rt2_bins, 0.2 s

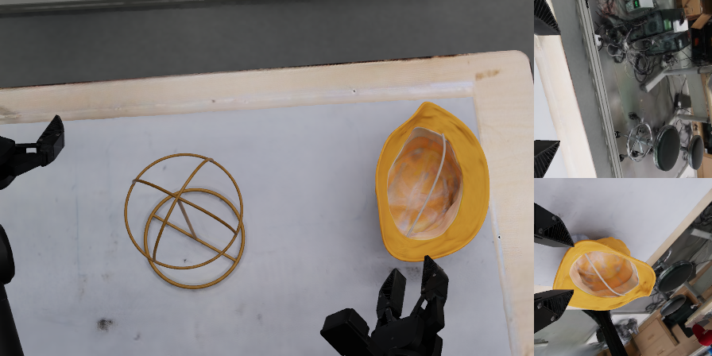R 308 -211 128, 80 -29 -53, 18 -72 67, 51. L 575 328 161, 76 -22 -61, -28 -96 1, 108. Camera 153 11 1203, 27 -2 -96, -7 -100 0

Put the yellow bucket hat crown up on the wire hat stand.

0 125 137 122 108 126 126 138 128 128 128 128 128 128 0
